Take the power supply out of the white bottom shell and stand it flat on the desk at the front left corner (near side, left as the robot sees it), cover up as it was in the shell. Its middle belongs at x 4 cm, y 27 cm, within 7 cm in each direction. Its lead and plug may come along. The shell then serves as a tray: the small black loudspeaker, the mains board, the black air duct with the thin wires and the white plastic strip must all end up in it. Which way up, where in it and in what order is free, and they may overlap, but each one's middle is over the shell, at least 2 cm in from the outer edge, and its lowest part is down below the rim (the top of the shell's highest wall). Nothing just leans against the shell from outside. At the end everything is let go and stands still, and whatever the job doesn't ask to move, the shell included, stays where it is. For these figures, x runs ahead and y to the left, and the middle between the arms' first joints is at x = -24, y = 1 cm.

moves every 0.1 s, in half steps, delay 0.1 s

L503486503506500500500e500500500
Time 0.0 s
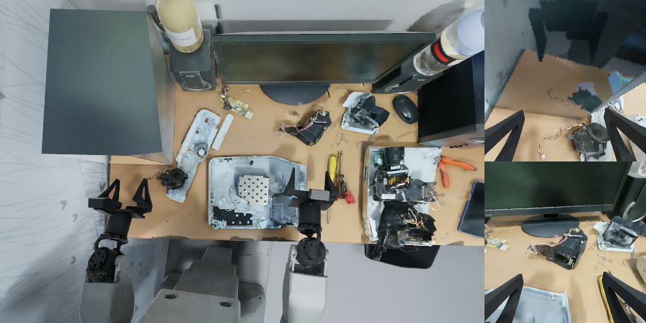C587 R549706255511535593599500488089e524694098 L425709250512538592596471500090e430680092

R497506500 L507444511518500497500e497498497
R497506500 L513386516535500496500e495494493
R497504500 L522328514550502493500e495492488
R497504500 L524288502563502490500e494488485
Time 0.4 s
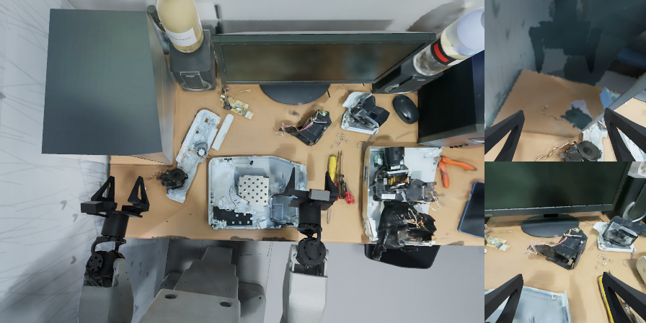C587 R549706255511535593599500488089e524694098 L427693253511522597595469496090e431680091

R497504500 L518260481571500487500e493486484
L511248457574498487500e493484481
L501250433574498487500e490484481
L493268415571496487500e491484482
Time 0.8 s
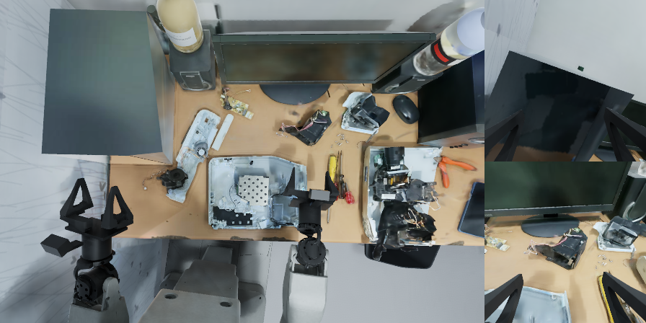C587 R549706255511535593599500488089e524694098 L429644247509470595592466481090e430677088

L488296406564496486500e490486484
L485334409554496488500e492488485
L485380425542496491500e493490489
L493430452524498494500e492494494
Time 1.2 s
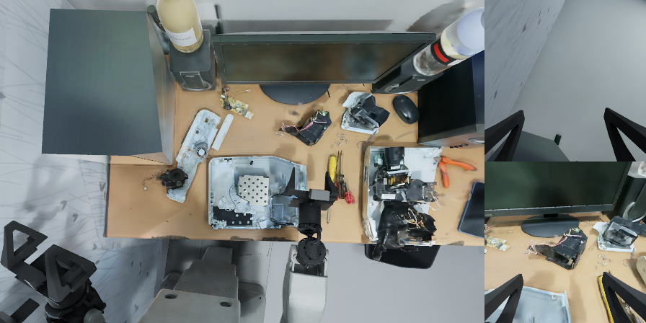C587 R549706255511535593599500488089e524694098 L426605229500432574590468471090e430674085

L500476482507500498500e493496496
L503498497
L503502503
L504502501
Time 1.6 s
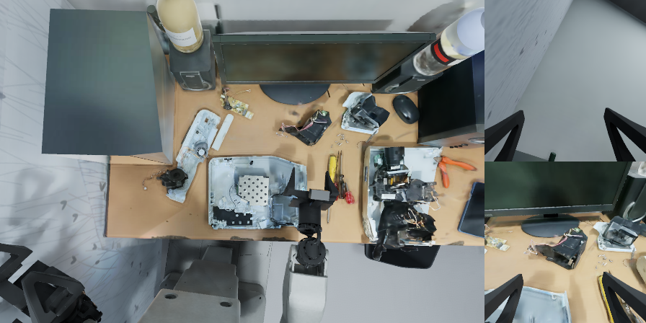C587 R549706255511535593599500488089e524694098 L425599225498427569590469469090e429674084

L504502501
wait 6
R487500497495488496500
R475502492488478492500
R468504489483468486500
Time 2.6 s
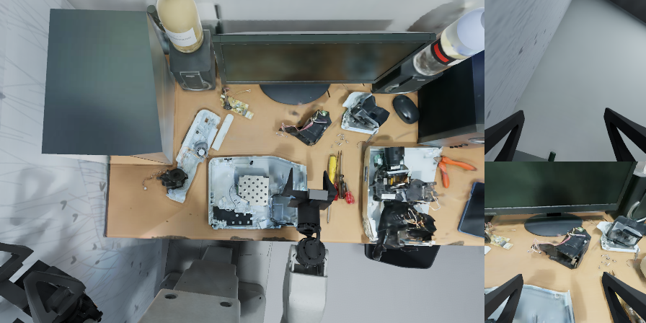C587 R547706255507537593600500493089e527694098 L426599225499427569590469469090e429674084

R466500487483462483500
R458500485480456483500
R458500485477454481500
R455496488478452479500
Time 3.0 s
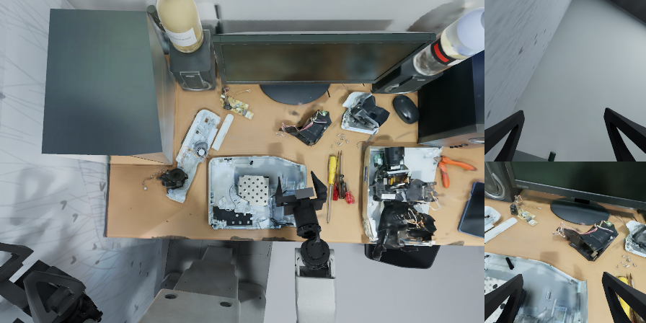C587 R538708252487550586598492520089e545692098 L426599225499427569590469469090e429674084

R452498486478450479500e646476550
R450500484477446478500e652470565
R449500483474442475500e655464583
R447498482472440474500e657458606
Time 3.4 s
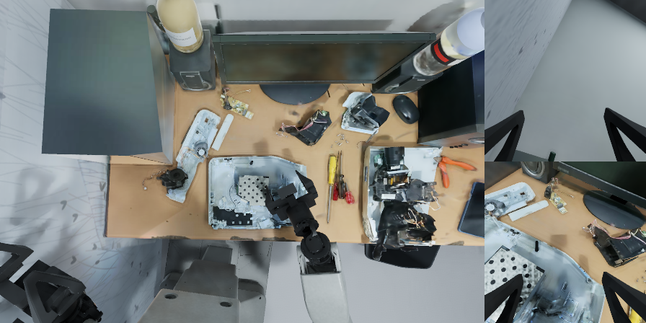C587 R529709249469562572587488548089e566689105 L426599225499427569590469469090e429674084

R449496483472438474500e654452625
R449498483472436474500e647446642
R450500484472436471500e636440659
R452506486470436470500e618440670
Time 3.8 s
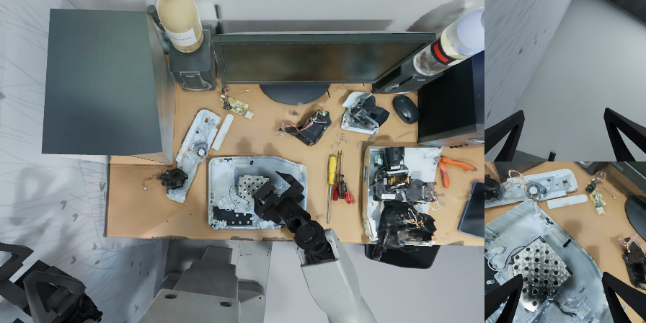C587 R518708245456574551567488574089e585684120 L426599225499427569590469469090e429674084

R452516486468432470500e602438683
R456524487468432470500e585440684
R462532492466430469500e570442687
R470540495470438470500e553452670
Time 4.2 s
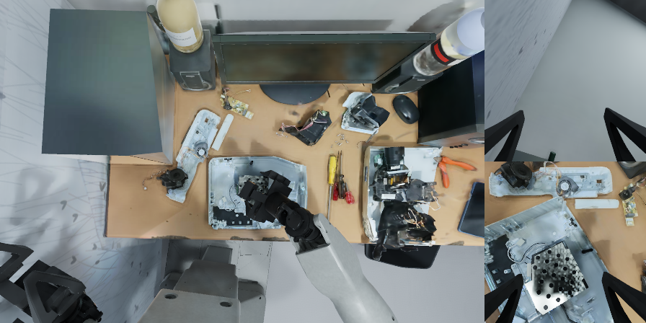C587 R510710243452581533547492588089e595680136 L426599225499427569590469469090e429674084

R476546498472444471500e534462652
R482550503478456476500e520474622
R488548508486468480500e506486592
R495534512492478485500e503490565
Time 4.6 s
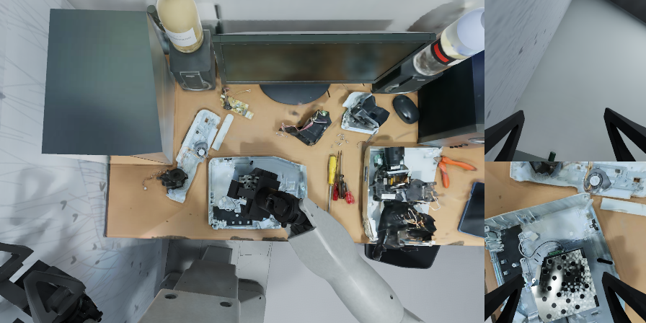C587 R505716241455588515528498596089e598678150 L426599225499427569590469469090e429674084

R501514514496490492500e500494537
R504496517
R499496504
hold
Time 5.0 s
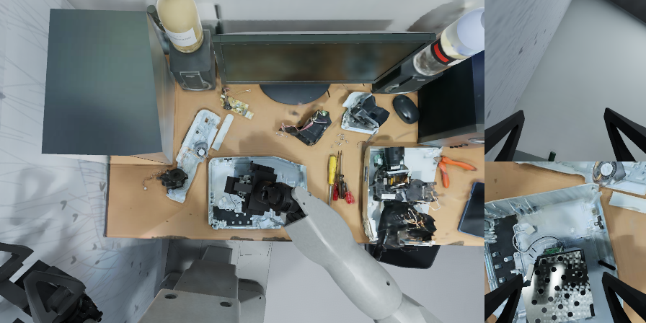C587 R506719244459591510522500598089e598676157 L426599225499427569590469469090e429674084

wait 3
R491512495
R482524490502504501500
R475536492
R475540492
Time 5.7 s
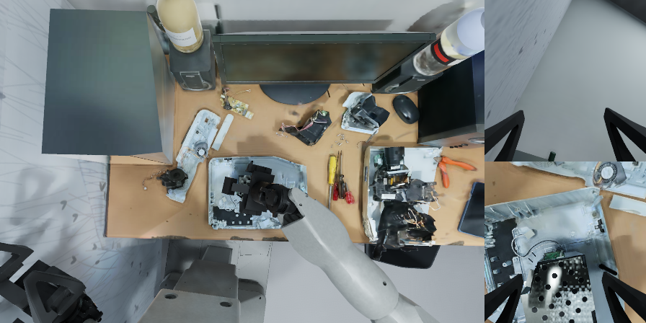C587 R504721243458590511523498597089e597678156 L426599225499427569590469469090e429674084

R483536501
R490522505e476520491
R493518505e476520488
R490518499
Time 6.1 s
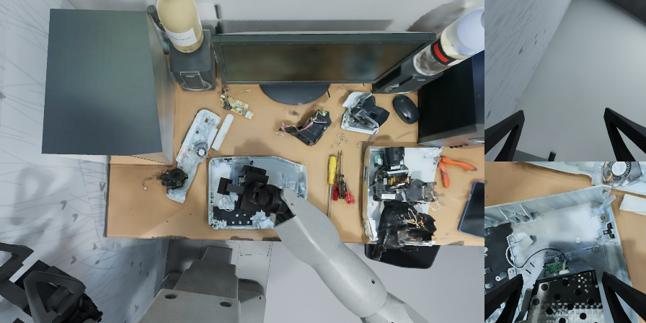C587 R501727243459590512523498597089e593682155 L426599225499427569590469469090e429674084

R488518495
R493514499
R495514503
R493516502
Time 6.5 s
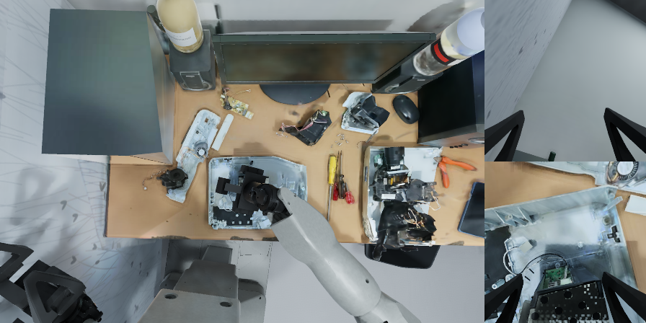C587 R499730243458590511523499597089e590684154 L426599225499427569590469469090e429674084

R494512500e479516488
R497506500e483514489
R495504496
R497504495
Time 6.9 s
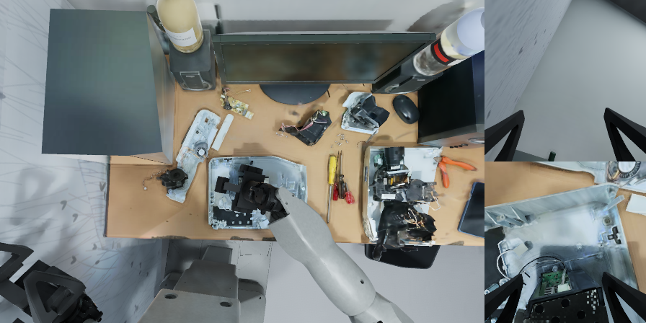C587 R499732243459590511523499597089e587686152 L426599225499427569590469469090e429674084

hold
hold
R502500501500502500460
R502500501500502500460
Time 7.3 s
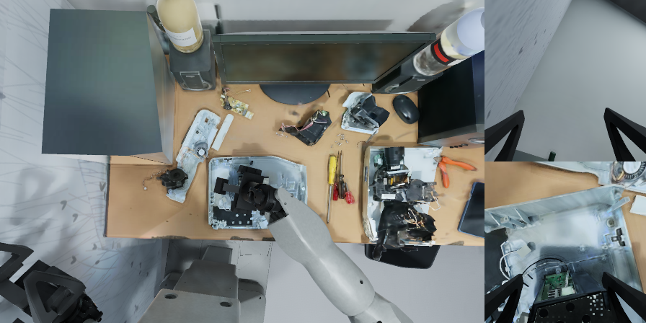C587 R498732243459590511523499597084e587686152 L426599225499427569590469469090e429674084

R500500500500500500460
R500500500500500500460
R500500500500500500460
hold
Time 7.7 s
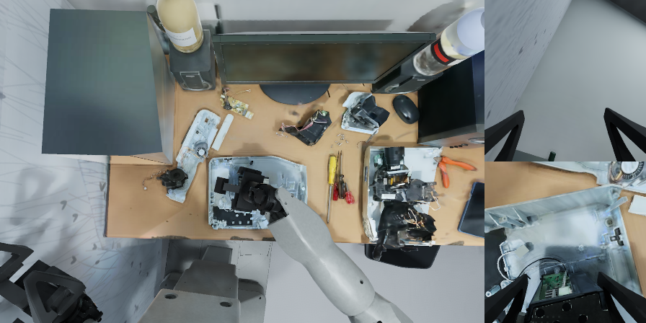C587 R498732243458590511523499597078e587686152 L426599225499427569590469469090e429674084

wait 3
R500474494
R501450490500496500490
R499420483500480500490
R496398489503466500490
R462404489506458500490e510480569
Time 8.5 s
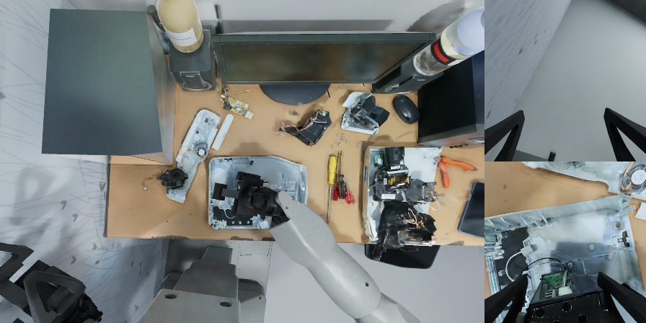C587 R497724238458591504515503599078e590683155 L426599225499427569590469469090e429674084

R427422488507454501490e478500578
R383462474506450502490
R363486463502448504490
R371496480505452504490
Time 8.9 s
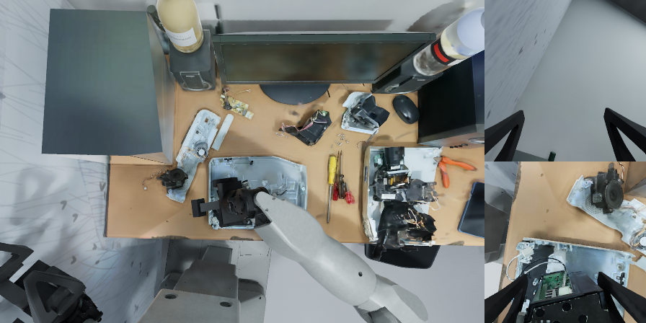C587 R483714232459591491482502598078e587682169 L426599225499427569590469469090e429674084

R374494488505452504490
R374496485504452501490
R369496478503450503490
R367496477505450504490e402490603
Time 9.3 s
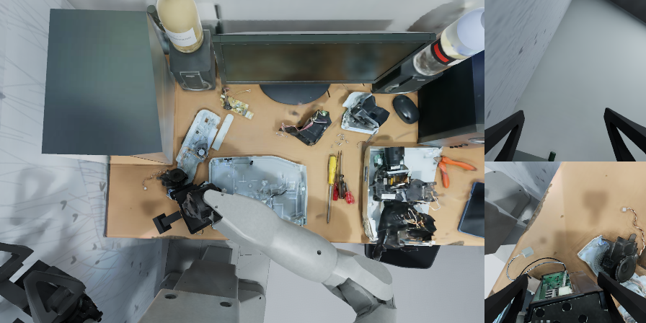C587 R460717226464591477450502587078e571686185 L426599225499427569590469469090e429674084

R366498479505450504490e398480605
R369496481503448503490e390474606
R362494483503448503490e372474596
R369500476503450503490e374472582
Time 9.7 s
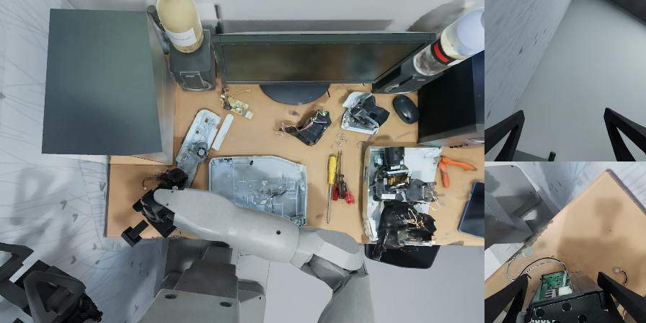C587 R438719221472590468426501568078e554684201 L426599225499427569590469469090e429674084

R376510474503452503490e375472570
R401526481503458503490e395472553
R421538488502464501490e414476540
R456538499502478501490
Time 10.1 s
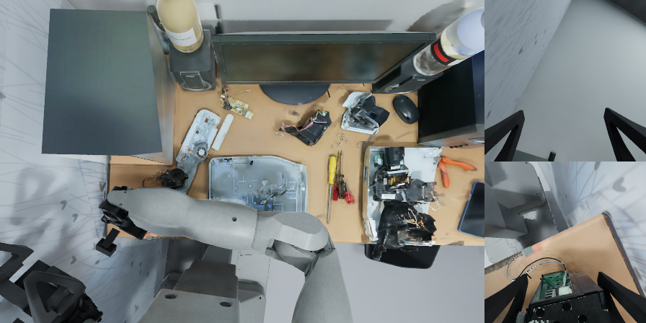C587 R419725215482590461410501543078e535680211 L426599225499427569590469469090e429674084

R481536504502488501490
R496530505
R499528502
R496510499e499494507
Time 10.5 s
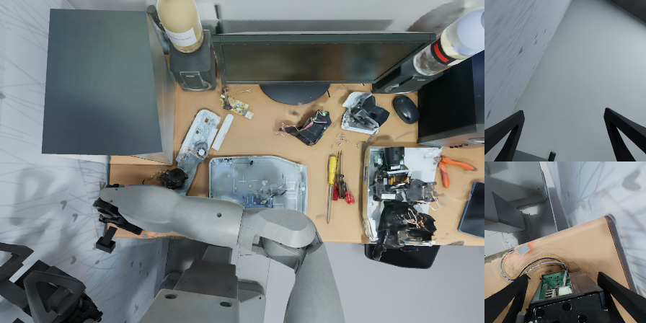C587 R416733216485591460407501536078e529679213 L426599225499427569590469469090e429674084

R494500498e499492510
R496496499
R497496500
hold
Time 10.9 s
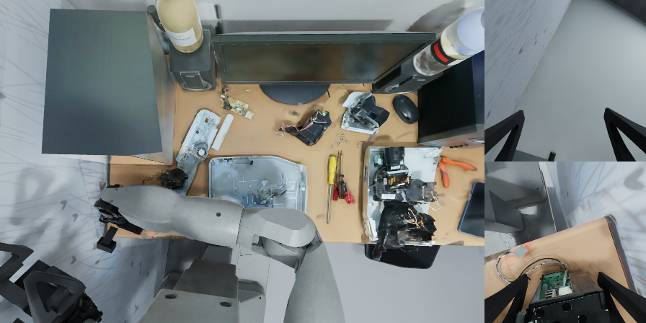C587 R415733216485591460407500536078e529679214 L426599225499427569590469469090e429674084

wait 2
R497498500500500500514
R499498502500500500512
R499498502500500500511
hold
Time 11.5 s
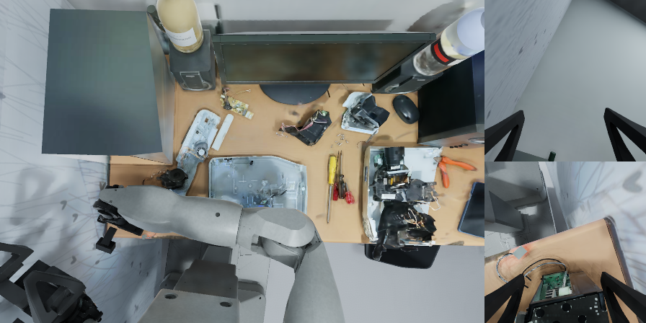C587 R415733215485590460406500535087e528679214 L426599225499427569590469469090e429674084

hold
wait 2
R503476505
R505450510
R509436518500508503500
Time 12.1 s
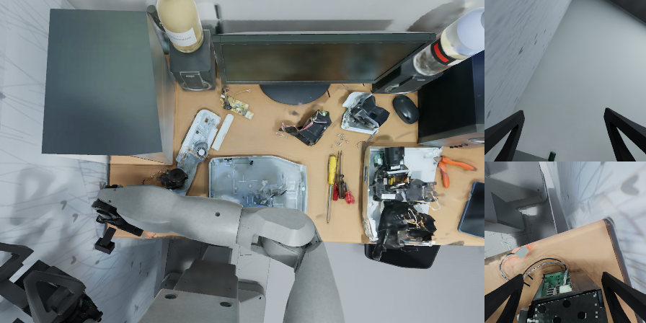C587 R415730215485590460406500535088e529678214 L426599225499427569590469469090e429674084

R518440523500516506500
R540462521498530506500e569488506
R553476521495540506500e589496491
R572490524495548506500
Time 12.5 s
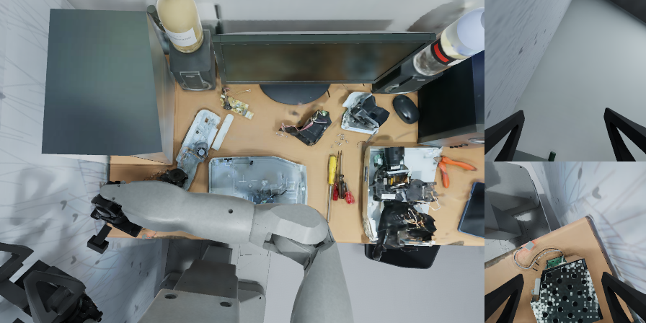C587 R418718219475589462413496549088e537676215 L426599225499427569590469469090e429674084

R578492529495554509500
R585502520492558509500
R586508515491558511500
R584506524491558511500
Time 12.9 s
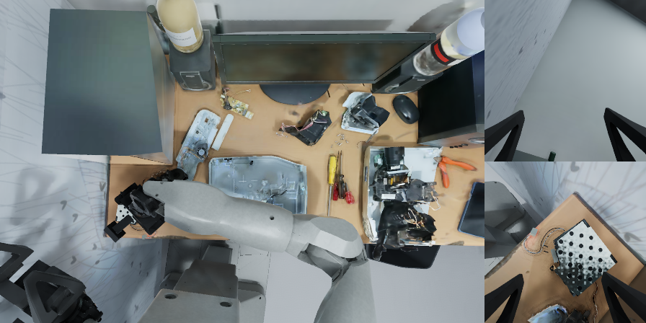C587 R431715226456585472437492577088e556679206 L426599225499427569590469469090e429674084

R583506528491558511500
R575506532491558511500
R568508531491556511500
R560508538490554512500
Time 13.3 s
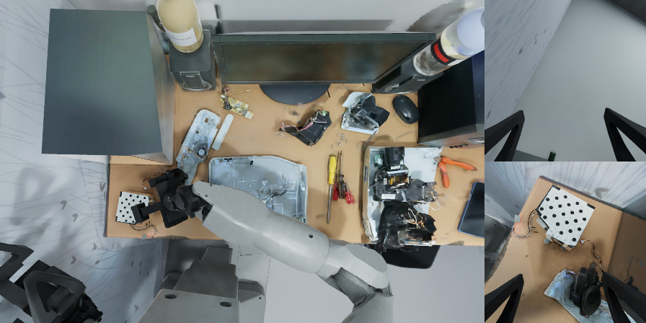C587 R446713235440580491474492596088e571685188 L426599225499427569590469469090e429674084

R553510540490552512500
R542520538489548509500
R530532530491544508500e473540411
R508542515492532506500e461538425
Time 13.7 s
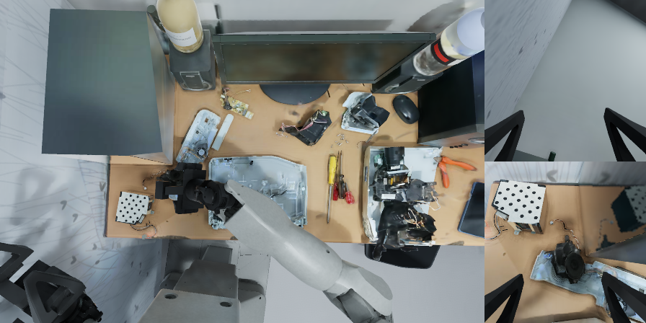C587 R456714246434575510511495599088e573690172 L426599225499427569590469469090e429674084

R489548504495524506500
R483548496495512503500
R483538496
R493518502
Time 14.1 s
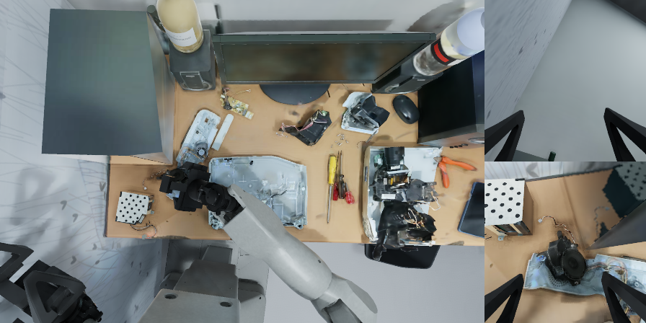C587 R455722247434573517525500597088e567695162 L426599225499427569590469469090e429674084

R497504503
hold
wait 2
R495522503503502500495
R490540505503502500495
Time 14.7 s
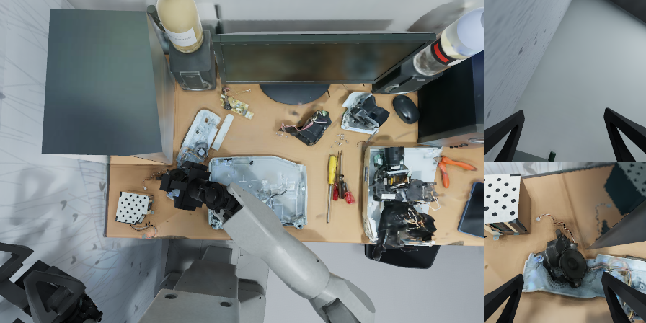C587 R455724248434573518525500597088e566696162 L426599225499427569590469469090e429674084

R489544501
R488540495
R489528501
R490522502
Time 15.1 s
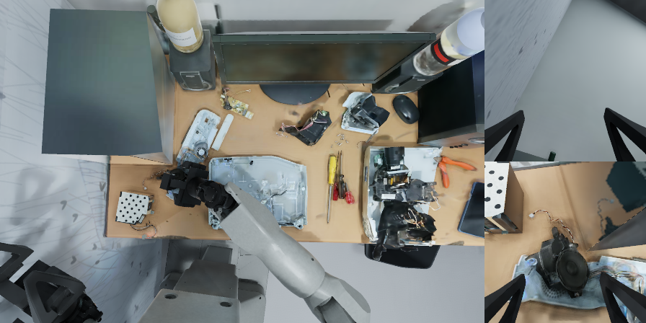C587 R453731249434573518526499597084e563697161 L426599225499427569590469469090e429674084

R492518501
R493516499
R493516499e485508490
R493518499e483508489
